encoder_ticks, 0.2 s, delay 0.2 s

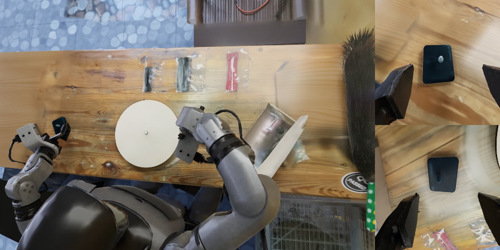R joints -116 -47 104 -3 11 -23 65, 254 -48 64, 0 0 -100, 7 100 0, 69. L joints 49 27 77 -42 -96 60 33, 77 394 49, 53 53 -66, 71 -70 1, 79. Camera 221 -146 708, 5 22 -97, 39 -90 -19
730,1509,3228,2011,2173,1785,2782,69,2611,2358,2919,1567,953,2732,2418,79

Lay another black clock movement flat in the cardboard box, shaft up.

739,1521,3230,2002,2172,1803,2775,70,2617,2343,2938,1570,961,2727,2409,79
